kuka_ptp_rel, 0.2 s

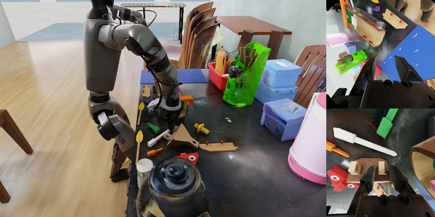R joints -79 -98 124 0 -30 -23 18, 150 -334 45, 2 -2 -100, 69 73 1, 30. L joints -89 90 -91 4 20 -60 -18, 247 152 185, 13 -59 -80, -16 78 -60, 40. Camera -124 -886 519, 33 78 -54, 92 -39 0

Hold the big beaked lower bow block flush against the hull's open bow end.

R: PTP_REL {A1 -0.04, A2 0.10, A3 -0.01, A4 0.26, A5 0.01, A6 -0.21, A7 -0.10}
R: GRIP(26.9)
L: GRIP(40.6)
